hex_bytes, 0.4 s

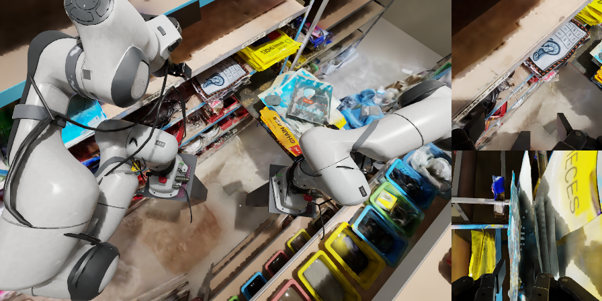R 642 950 495, -18 22 96, 6 98 -21, 39. L -174 471 432, 5 89 45, 99 1 -13, 88. Camera 1167, 1 95 32, 100 -2 0

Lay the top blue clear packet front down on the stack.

83D7AF8258C78107F9B87800800800800800800011
